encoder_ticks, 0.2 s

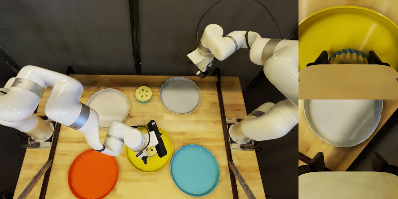R joints -52 -13 -40 1 53 -87, 301 -296 171, 0 1 -100, 82 58 0, 88. L joints -10 29 -65 6 31 -35, -96 -4 22, 3 -10 -99, 94 34 -1, 79. Camera -291 -29 1057, 43 -1 -90, 1 -100 1
1460,1897,1588,2060,2651,1063,88,1936,2374,1304,2116,2400,1647,79

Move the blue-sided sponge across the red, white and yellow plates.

1460,1897,1588,2060,2651,1063,89,1930,2349,1305,2114,2425,1643,70
